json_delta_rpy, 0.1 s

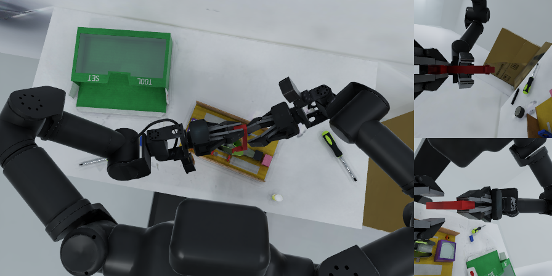R 304 -65 266, -51 78 -37, 82 30 -49, 37. L 305 -21 301, 37 -93 0, 81 32 -50, 14. Camera 153 29 1191, 13 3 -99, 17 -98 0

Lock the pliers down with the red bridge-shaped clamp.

{"right": {"position": {"x": -1.5, "y": 0.8, "z": -0.5}}, "left": {"grip": 0.00}}
